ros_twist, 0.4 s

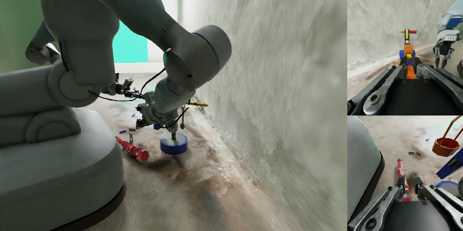R 188 60 167, -9 79 -61, 99 15 4, 19. L 288 197 277, 52 -83 -17, -85 -53 0, 12. Camera -104 -749 558, 49 79 -36, 85 -52 0

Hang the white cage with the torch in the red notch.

right_twist: {linear: {x: -0.034, y: 0.020, z: -0.009}, angular: {x: -0.07, y: 0.06, z: 0.16}}
right_gripper: {position: 0.021}
left_twist: {linear: {x: 0.000, y: 0.000, z: 0.000}, angular: {x: 0.00, y: 0.00, z: 0.00}}
left_gripper: {position: 0.000}
